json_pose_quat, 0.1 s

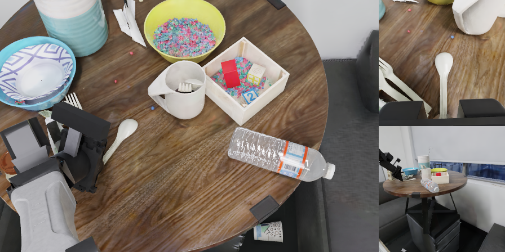R 483 138 13, 63 -37 -68, -51 -86 -1, 9. Camera 147 -11 761, 48 -4 -87, -7 -100 0
{"arm": {"position": [0.483, 0.138, 0.013], "rotation": [0.102, 0.884, -0.243, 0.387], "gripper": 0.009}}

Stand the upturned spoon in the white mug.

{"arm": {"position": [0.481, 0.137, 0.029], "rotation": [0.111, 0.888, -0.228, 0.385], "gripper": 0.000}}
